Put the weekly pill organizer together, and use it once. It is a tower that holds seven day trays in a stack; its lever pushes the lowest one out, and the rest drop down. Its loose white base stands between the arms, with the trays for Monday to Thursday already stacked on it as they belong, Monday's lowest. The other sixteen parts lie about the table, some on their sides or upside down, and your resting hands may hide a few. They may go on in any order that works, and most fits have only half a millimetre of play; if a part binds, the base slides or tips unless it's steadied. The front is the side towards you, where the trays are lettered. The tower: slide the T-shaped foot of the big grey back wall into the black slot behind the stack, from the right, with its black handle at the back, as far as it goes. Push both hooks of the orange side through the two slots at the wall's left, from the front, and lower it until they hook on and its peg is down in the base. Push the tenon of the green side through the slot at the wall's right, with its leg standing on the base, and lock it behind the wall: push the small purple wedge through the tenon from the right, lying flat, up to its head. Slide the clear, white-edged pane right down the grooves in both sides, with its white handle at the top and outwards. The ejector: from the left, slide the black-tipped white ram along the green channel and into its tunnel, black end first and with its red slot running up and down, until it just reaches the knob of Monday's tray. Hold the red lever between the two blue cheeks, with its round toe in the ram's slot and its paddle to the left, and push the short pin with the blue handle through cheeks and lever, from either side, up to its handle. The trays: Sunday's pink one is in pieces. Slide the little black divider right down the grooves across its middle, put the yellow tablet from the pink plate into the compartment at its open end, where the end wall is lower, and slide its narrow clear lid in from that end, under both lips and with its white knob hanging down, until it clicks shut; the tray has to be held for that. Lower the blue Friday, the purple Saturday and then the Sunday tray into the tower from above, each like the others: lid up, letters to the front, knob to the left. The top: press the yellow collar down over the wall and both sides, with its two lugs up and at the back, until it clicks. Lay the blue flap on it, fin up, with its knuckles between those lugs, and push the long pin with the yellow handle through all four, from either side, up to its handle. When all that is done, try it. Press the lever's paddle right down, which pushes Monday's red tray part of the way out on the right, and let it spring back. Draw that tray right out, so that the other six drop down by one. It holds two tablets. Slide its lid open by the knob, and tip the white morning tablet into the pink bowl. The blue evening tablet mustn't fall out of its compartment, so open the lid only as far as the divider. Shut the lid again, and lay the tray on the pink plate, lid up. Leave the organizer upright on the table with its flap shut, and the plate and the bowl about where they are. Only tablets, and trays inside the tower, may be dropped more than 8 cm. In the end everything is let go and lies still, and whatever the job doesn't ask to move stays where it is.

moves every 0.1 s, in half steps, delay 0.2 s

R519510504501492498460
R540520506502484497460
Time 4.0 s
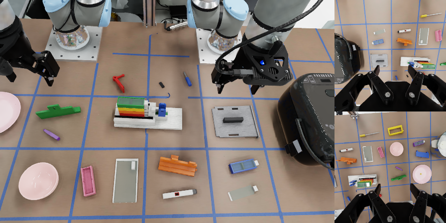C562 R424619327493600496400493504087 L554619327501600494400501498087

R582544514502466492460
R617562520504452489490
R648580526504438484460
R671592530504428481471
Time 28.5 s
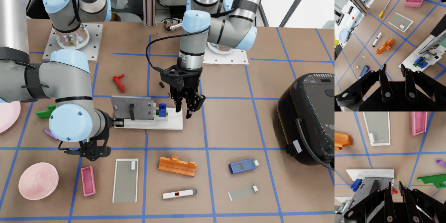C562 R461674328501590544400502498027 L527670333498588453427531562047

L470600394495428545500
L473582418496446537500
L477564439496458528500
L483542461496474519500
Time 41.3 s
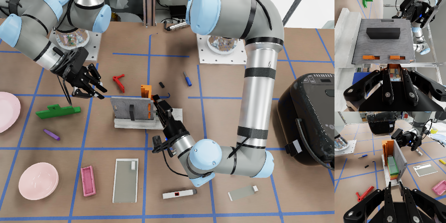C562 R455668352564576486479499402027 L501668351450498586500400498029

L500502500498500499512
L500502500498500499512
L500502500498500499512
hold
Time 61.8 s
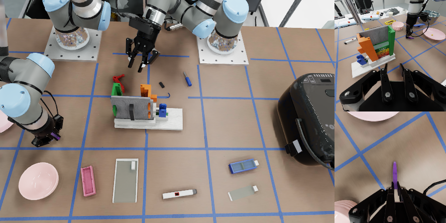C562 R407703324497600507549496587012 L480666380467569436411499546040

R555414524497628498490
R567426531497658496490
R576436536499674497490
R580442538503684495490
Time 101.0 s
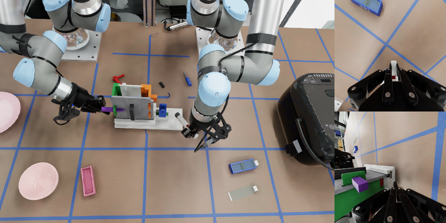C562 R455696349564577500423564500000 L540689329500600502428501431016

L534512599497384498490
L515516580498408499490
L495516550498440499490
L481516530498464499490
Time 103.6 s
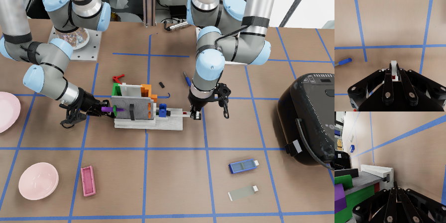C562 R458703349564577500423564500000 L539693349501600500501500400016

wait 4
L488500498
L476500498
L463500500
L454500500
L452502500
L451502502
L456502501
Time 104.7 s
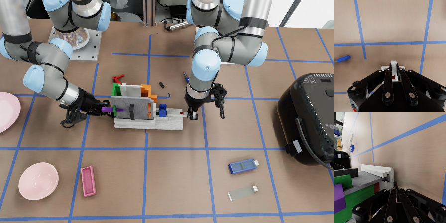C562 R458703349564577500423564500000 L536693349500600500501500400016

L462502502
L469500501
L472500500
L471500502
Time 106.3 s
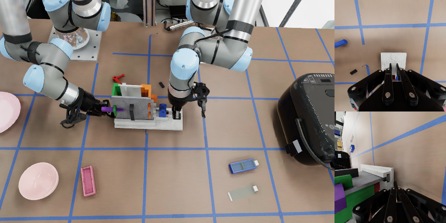C562 R458703349564577500423564500000 L521693349500600500501500400016

L499500502500500500514
L500500500500500500512
L500500500500500500512
L500500500500500500512
L500500500500500500511
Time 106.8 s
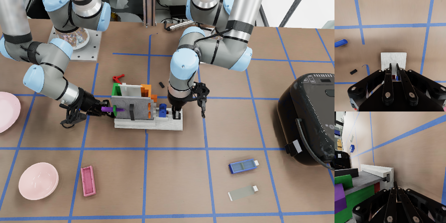C562 R458703349564577500423564500000 L521693349500600500501500400016

hold
hold
hold
R488486500 L500486500
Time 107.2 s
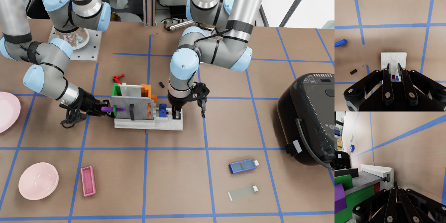C562 R458703349564577500423564500000 L521693349500600500501500400028

R478472499 L500472500
R469440515497498505532 L500456500
R466412529496496511532 L500444500
R476416576492488527532 L500446500
R485428620487480543532 L500450500
R494446655483474555522 L500464500
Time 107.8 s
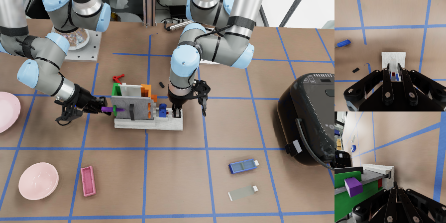C562 R455697350563578500422563499005 L521689349500600501501500400028

R500458676484468562508 L500476500
R501466686483466566500 L500486500
R503468692485464567500 L500492500
R507482667485452572500
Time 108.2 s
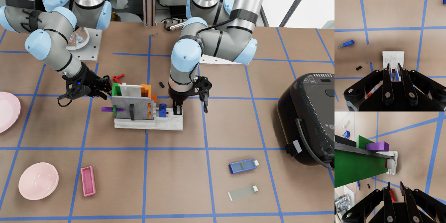C562 R454689367545589501412545487032 L521685349500600500501500400028

R513494640487442577500
R516508594488438574500
R521518553491436569500
R520520525495444554500
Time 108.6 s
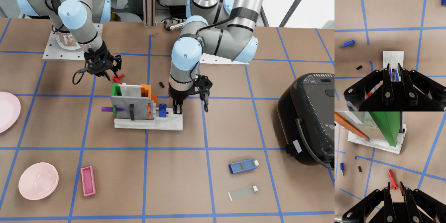C562 R455687388517599502407516468032 L521684349500600500501500400028

R519520511497454542500
R514514503499470527500
R511508501500480516500
R506504501500490509500
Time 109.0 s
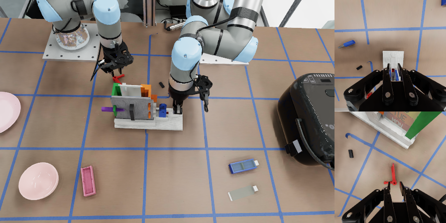C562 R458689393492600500416493447032 L521683349500600500501500400028

R502502501500494504500
hold
hold
hold
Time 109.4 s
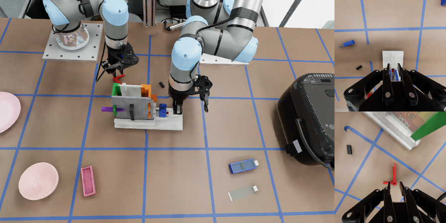C562 R458690393487599499420489442032 L521684349500600500501500400028

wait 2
R498518499
R497536498
R493558496
R490574497498498499500
R490572497
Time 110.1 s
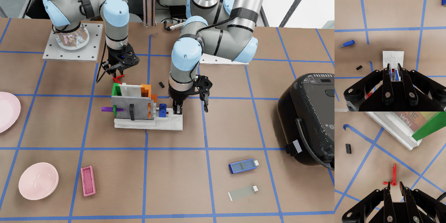C562 R458692393486599499420488441032 L521684349500600500501500400028

R489566499
R491550500
R493536501
R496524500500500500494
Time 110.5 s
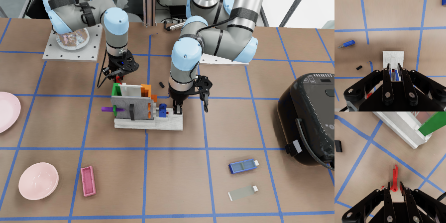C562 R457700392487599498421488440032 L521684349500600500501500400028

R497514501500500500494
R497508501500502500468
R497504501500502500468
R497504501500502500471
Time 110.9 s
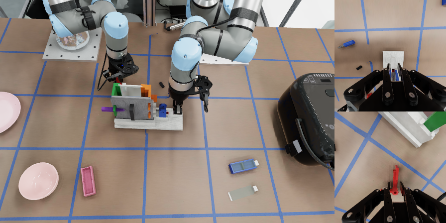C562 R457703392487599498421488440030 L521684349500600500501500400028

R497502501500502500474
R500502500500500500483
R500502500500500500488
R499502502500500500488
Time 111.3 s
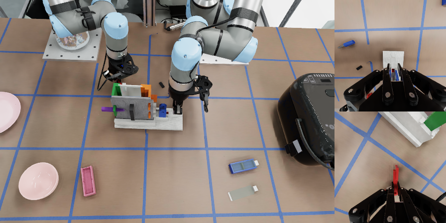C562 R457704392487599498421488440012 L521684349500600500501500400028

R499502502500500500488
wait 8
R499480502 L496482491503504504500
R499458502 L494464483503506506500
R507414492500498496490 L490426465506510515500
R515374481496494491490 L486394451509514521500
R532340463492488482490 L482362437512516527500
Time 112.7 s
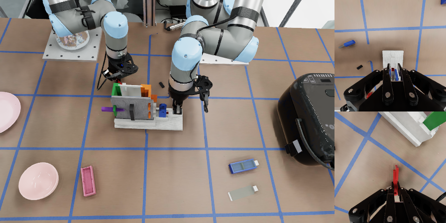C562 R457702392487599498421488440012 L521682348499600501499501400028

R544318449488484473490 L479338426513520530500
R554304436485480466490 L478324421514522533500
R560298430483476461490 L477316418513522535500
R564296423481474460490 L475314413513522537500
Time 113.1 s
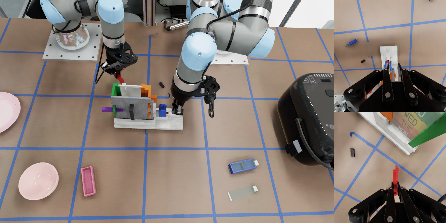C562 R460685388493600495422492438012 L519667341489599506493505400028

R566296420480474459490 L475316410514524540500
R570310399476472457490 L469338391514528549500
R574324381474472456490 L463360374515532559500
R574364351472472457490 L459404360514534565500
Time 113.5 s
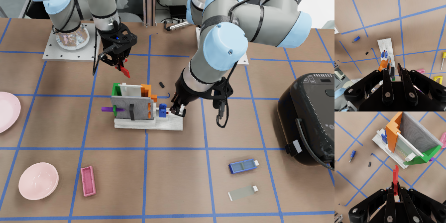C562 R467662379511599488428499430012 L515645331475596513482509402028

R576398327472474457490 L458440350514536570500
R574442307472474459490 L461470361511532566500
R570476296471476461490 L466490373508528559500
R568500288472478464490 L474500399506520547500
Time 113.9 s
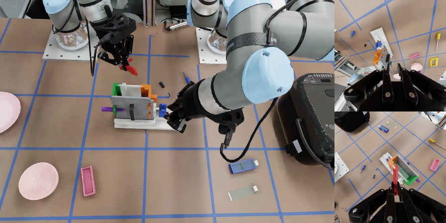C562 R477644363530593480437504423012 L510632315455586524466508406028

R565516286472478464490 L480506420505514537500
R563522290473480466490 L488506448502508524500
R560526295475482467490 L493506468501506514500
R552524318477484471490 L496504482501502507500
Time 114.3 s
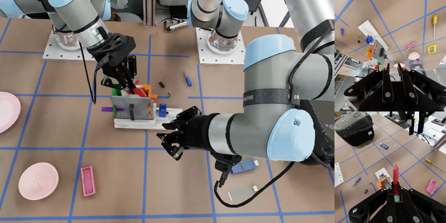C562 R485643338546584473445504417012 L507631302440574531456502410028

R547522338480486475490 L499504490
R536518374483490481490 L500502496
R529514404485492485490 L502502497
R519508437491494491490
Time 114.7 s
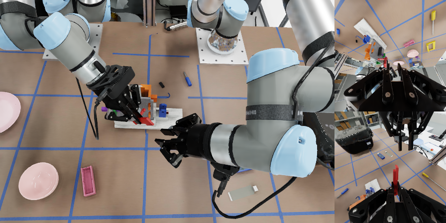C562 R492646315558575469451502413012 L506631299438571532454500411028

R511504460494496494490
R506500478
R503498490
R501498494
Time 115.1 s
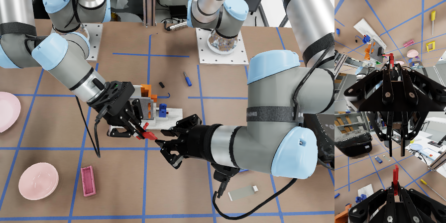C562 R494648306563571468454501411012 L506631299437571532454500411028

hold
hold
hold
hold
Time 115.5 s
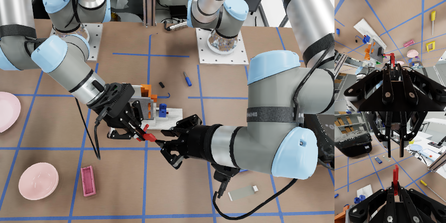C562 R495648305563571468454500411012 L506631299437571532454500411028

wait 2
L487514507502500501500
L477528512
L466540515503500504500
L460546519
L460544519
L461540520
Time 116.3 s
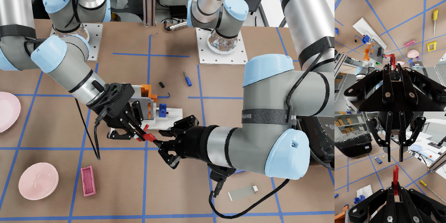C562 R495648305563570468454500411012 L504634300437570533455501411028

L465534517
L471530516
L477520512
L484512507
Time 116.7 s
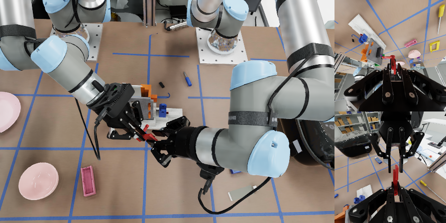C562 R495648305563570468454500411012 L500639302436570533455501411028

L491506504500500500471
L494502503500500500471
L496500503500500500471
hold
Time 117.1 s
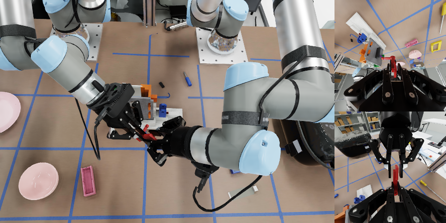C562 R495648305563570468454500411012 L498641303436570533455501411028

L499498502500500500481
L499498502500500500487
L499498502500500500487
L499498502500500500487
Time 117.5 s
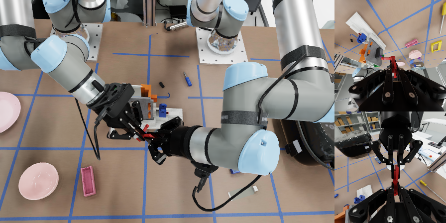C562 R495648305563570467454500411012 L498641303436570533455501411013

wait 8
R500500500500500500514
R500500500500500500514
R500500500500500500514
R500500500500500500514
R500500500500500500512
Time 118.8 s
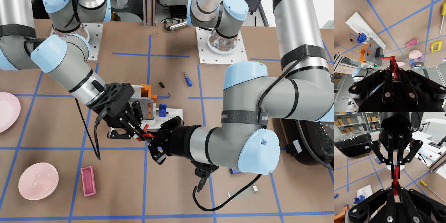C562 R495647305563570467454500411013 L498641303436570533455501411013

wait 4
R487486507
R476472514
R462456539497494505510
R454442561494488510510
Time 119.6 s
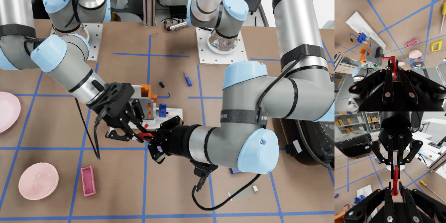C562 R494647305563570467454500411026 L497641303436570533455501411013

R482460602484468525510 L508506514491508509490
R510482634476450539510 L517512530482514515490
R538506661468434549500 L535522565464528532490
R557522676467424555500 L548530594446540548490
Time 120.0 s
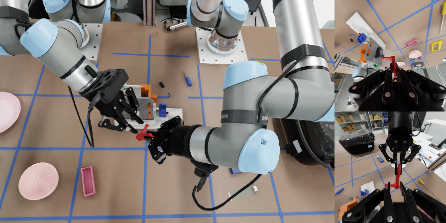C562 R490642312562572469459496409034 L498641303436569533454500411013

R566530686466416557500 L562542622428550558490
R571534689468412558500 L572550641413554566490
R572536691470408554500 L577564653405554568490
R573536690473406552500 L579572657399554570490
